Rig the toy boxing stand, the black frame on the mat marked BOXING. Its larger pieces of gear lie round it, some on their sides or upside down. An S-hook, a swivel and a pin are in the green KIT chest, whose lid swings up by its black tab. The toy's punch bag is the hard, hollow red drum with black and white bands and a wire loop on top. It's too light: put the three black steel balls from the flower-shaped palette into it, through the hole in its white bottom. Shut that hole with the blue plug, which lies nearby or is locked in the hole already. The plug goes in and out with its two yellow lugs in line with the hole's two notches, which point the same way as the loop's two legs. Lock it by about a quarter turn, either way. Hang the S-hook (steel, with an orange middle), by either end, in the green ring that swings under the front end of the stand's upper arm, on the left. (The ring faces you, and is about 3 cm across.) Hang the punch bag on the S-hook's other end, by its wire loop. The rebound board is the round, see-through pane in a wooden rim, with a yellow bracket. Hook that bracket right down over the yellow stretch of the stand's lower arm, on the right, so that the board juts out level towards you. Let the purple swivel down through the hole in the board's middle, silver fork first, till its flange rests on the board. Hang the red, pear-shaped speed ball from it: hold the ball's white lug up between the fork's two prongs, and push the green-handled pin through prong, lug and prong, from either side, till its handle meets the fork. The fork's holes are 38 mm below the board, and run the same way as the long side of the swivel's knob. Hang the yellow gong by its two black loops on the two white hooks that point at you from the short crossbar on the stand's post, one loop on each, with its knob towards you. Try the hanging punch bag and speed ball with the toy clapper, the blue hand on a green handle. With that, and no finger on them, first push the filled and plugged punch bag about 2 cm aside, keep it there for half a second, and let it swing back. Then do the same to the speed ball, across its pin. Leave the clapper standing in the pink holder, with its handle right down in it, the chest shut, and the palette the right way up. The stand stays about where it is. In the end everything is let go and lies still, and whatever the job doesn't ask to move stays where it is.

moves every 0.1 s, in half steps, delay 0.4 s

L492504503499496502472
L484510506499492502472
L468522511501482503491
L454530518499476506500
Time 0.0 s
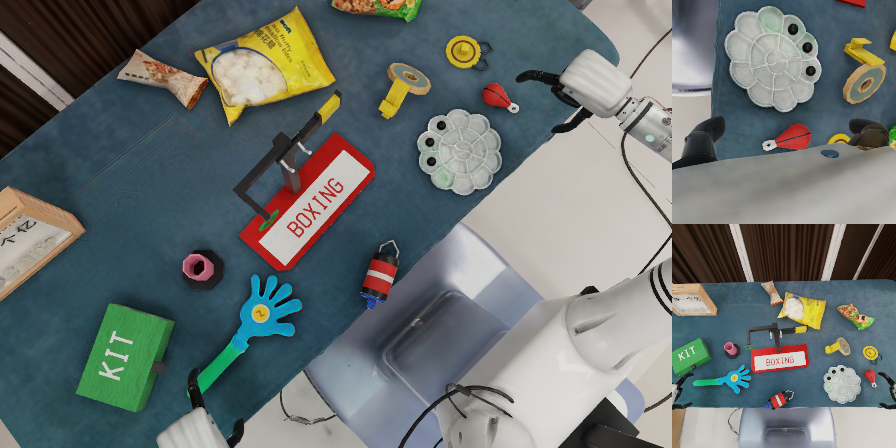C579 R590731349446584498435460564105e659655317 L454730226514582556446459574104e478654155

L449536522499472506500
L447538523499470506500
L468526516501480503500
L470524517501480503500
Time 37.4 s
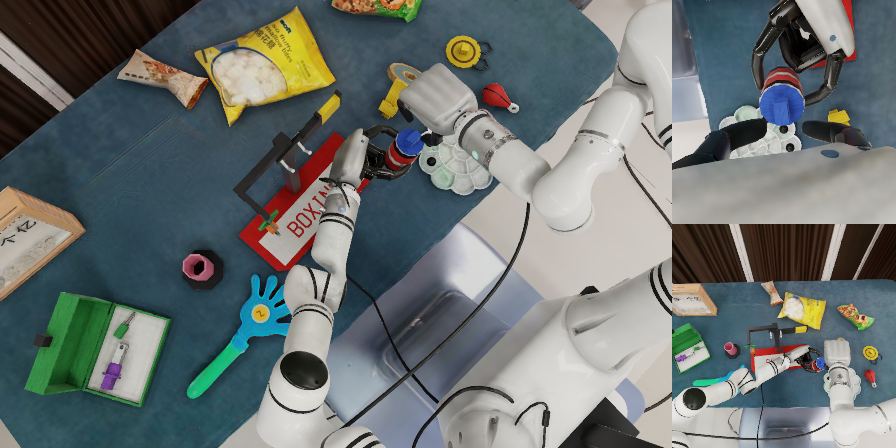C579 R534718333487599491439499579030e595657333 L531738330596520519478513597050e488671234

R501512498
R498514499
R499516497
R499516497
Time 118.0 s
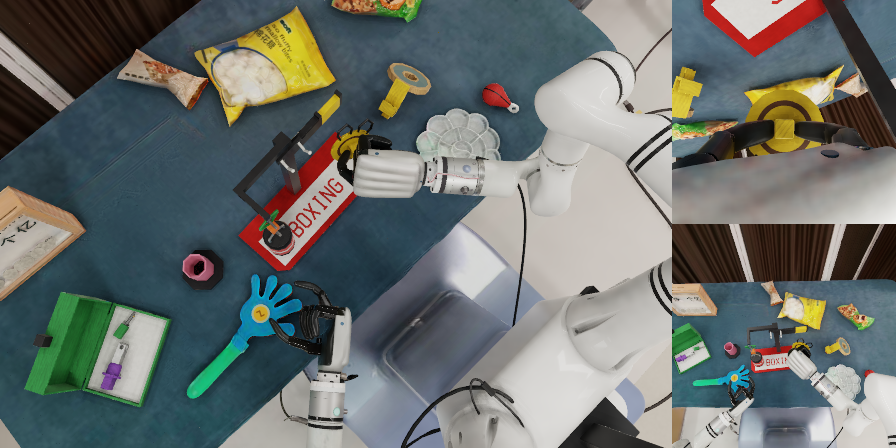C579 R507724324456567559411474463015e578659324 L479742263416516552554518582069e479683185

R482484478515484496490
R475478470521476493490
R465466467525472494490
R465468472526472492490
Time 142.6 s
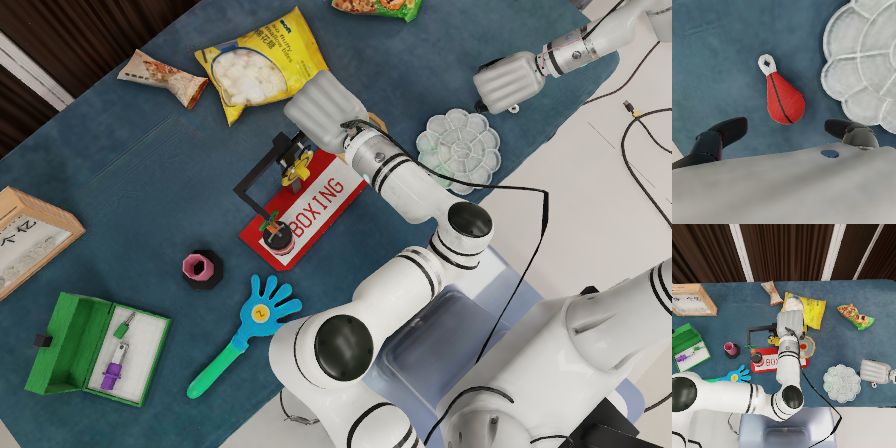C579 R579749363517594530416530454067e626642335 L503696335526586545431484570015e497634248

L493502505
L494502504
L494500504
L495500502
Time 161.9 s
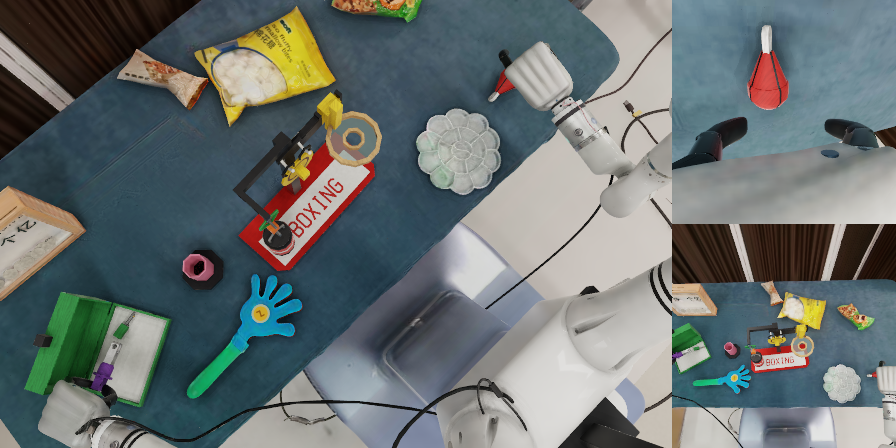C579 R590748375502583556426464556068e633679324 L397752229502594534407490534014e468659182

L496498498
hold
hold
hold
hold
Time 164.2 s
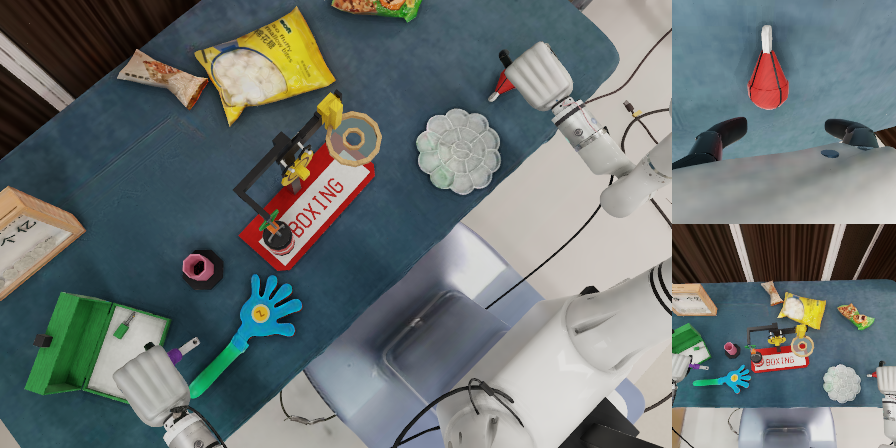C579 R590748375502583556426464556068e633679324 L428740238478596517454475585014e469655173

L553488532488516521490
L548494530492512512490
L545492531490510511490
L551486538485512517490
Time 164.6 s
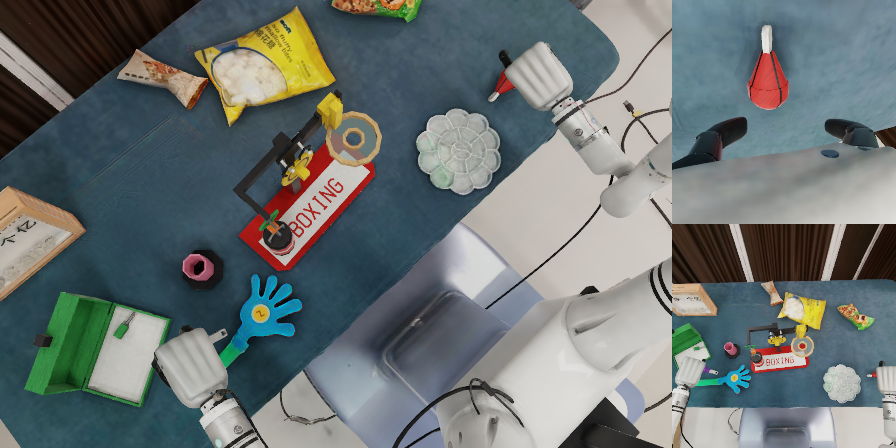C579 R590748375502583556426464556068e633679324 L439738244466593513469476592014e469657175

L546492533491510509490
L542490533492508507490
L545484540484510515490
L543486539489508508490
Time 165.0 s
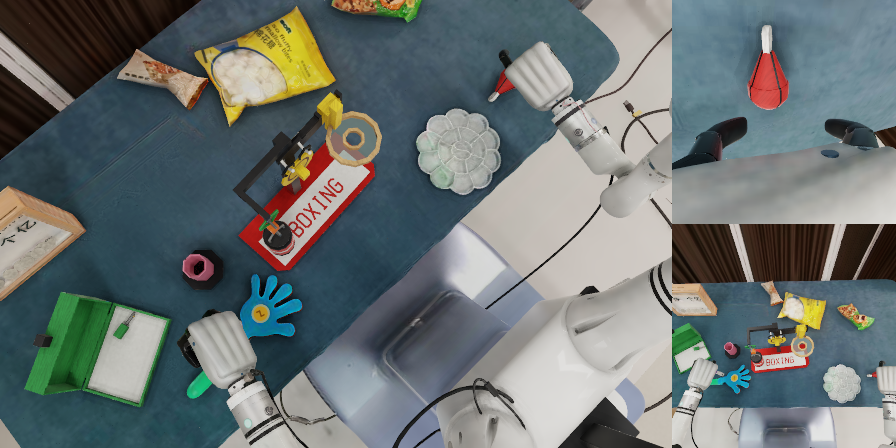C579 R590748375502583556426464556068e633679324 L448735250454588507480482596014e468659179

L542486538490508506490
L544480543484510510490
L546478547488510507490
L544478546486510506490
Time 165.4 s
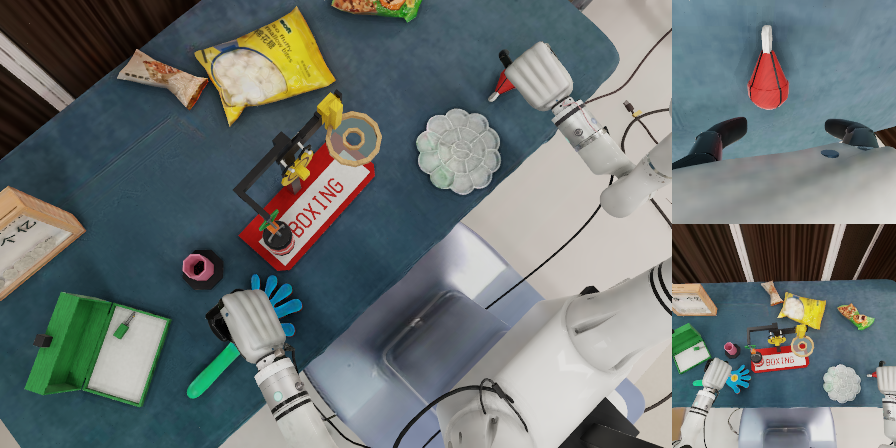C579 R590748375502583556426464556068e633679324 L456732258446584503489490599014e468661186

L545474549483510507490
L545472549486510506490
L545474544487510505490
L546472547487510505490
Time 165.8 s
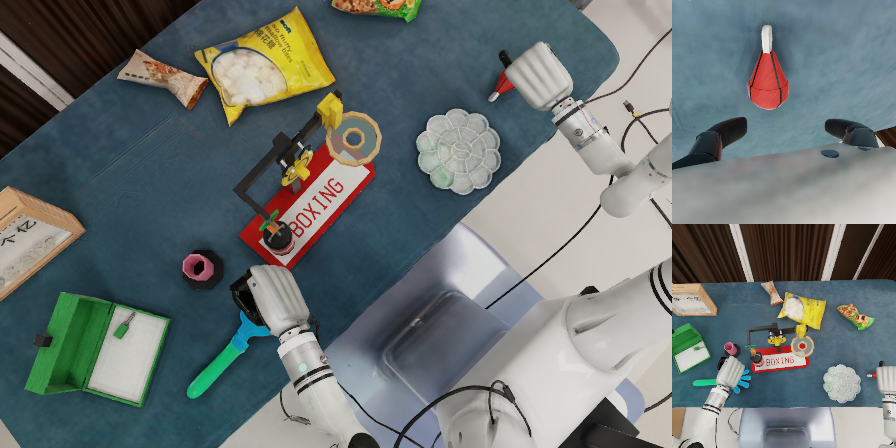C579 R590748375502583556426464556068e633679324 L463729265440580499495498600014e467661194

L543470545487510505490
L544470543489512504490
L543466545490512506490
L544464548490512506490
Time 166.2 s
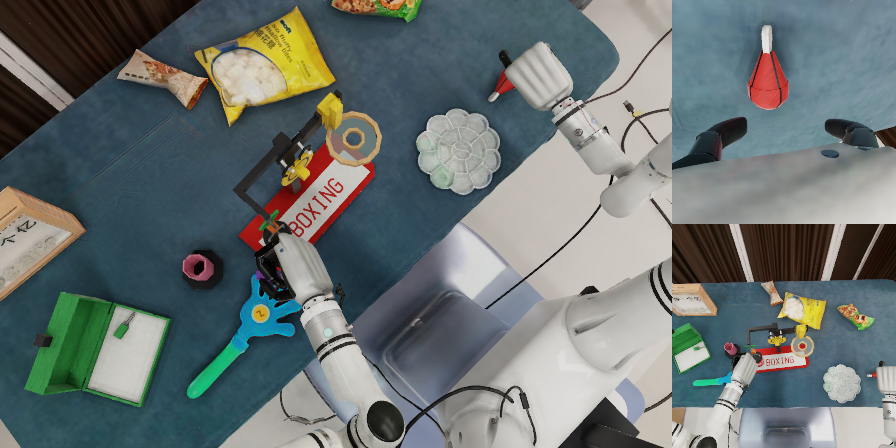C579 R590748375502583556426464556068e633679324 L472722276435575493502511599014e469658210

L548454561490516506490
L553444574490520506490
L551438582497526507490
L544438583499530506490
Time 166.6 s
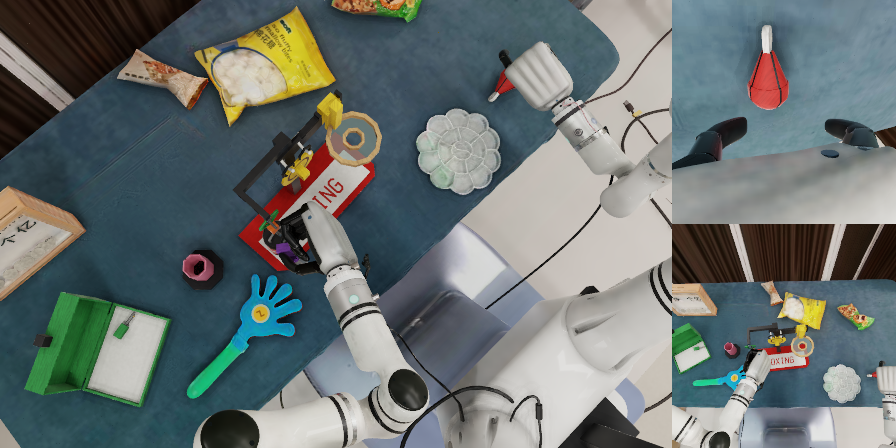C579 R590748375502583556426464556068e633679324 L481716285431572492509520598014e473651222

L533448574505530504490
L527456564509528504490
L519470549509522504490
L520474550515524505490
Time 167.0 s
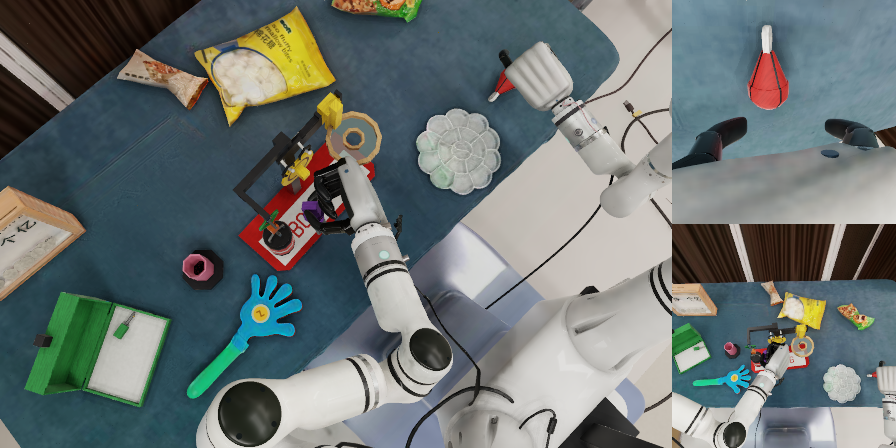C579 R590748375502583556426464556068e633679324 L490706298427568498521526594014e477640231

L524476556519528507490
L526488552522526509490
L526496543522524509490
L520506523513516504490
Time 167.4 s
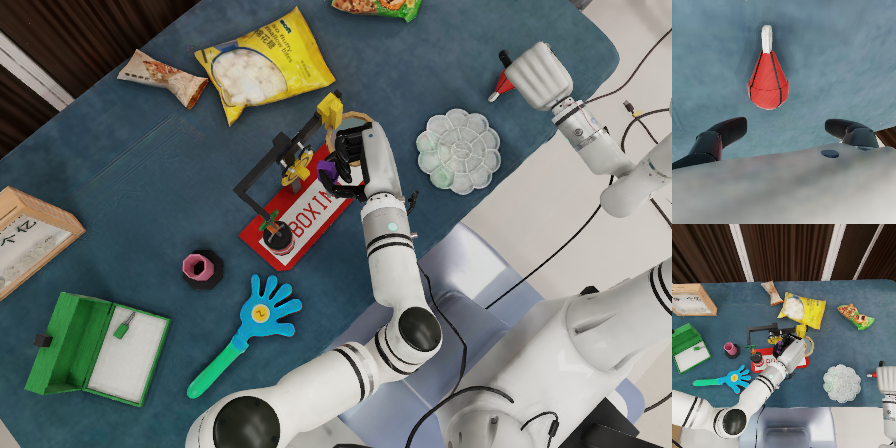C579 R590748375502583556426464556068e633679324 L496698311426566514538523590014e477632229

L515508519513510504490
L516510521515510505490
L520514518513512506490
L513508511507508503490
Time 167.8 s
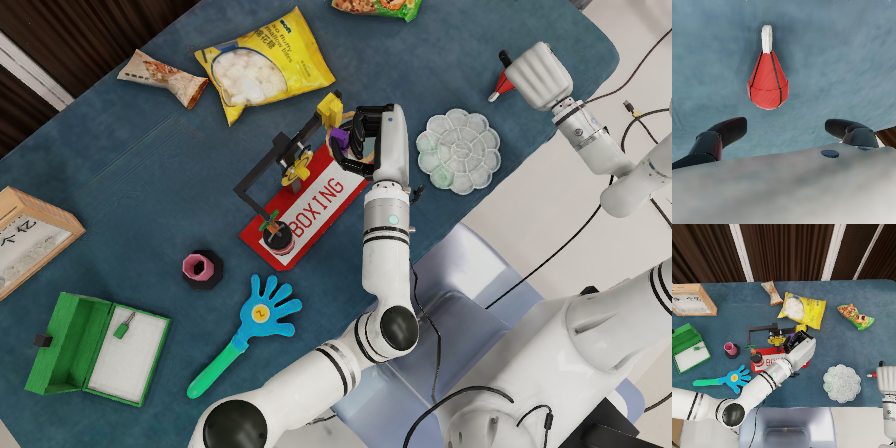C579 R590748375502583556426464556068e633679324 L502694322428557539554511584014e475641227

L512508508505506503490
L511506510507506503490
L512510508507506503490
L512510508507506503490
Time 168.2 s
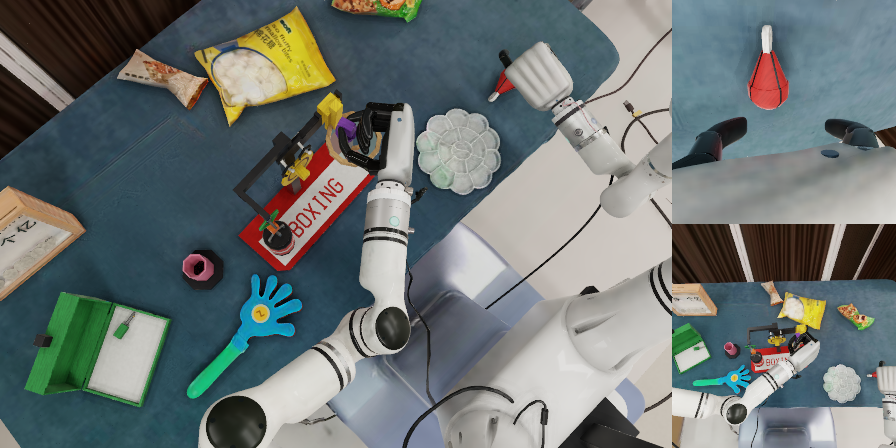C579 R590748375502583556426464556068e633679324 L504695326429551549559505581014e474650226

L512510508507506503490
L512508508507504503490
L507506503
L504504500
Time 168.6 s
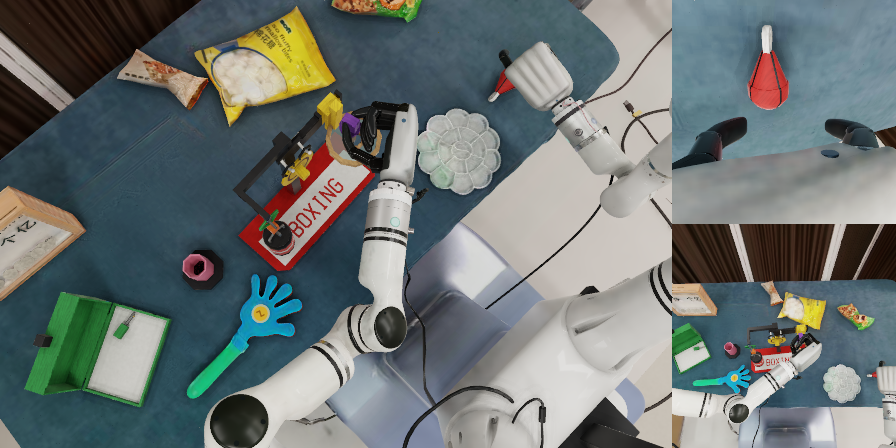C579 R590748375502583556426464556068e633679324 L506696328430547554561502579014e475654225

hold
hold
hold
L504502500503506504490
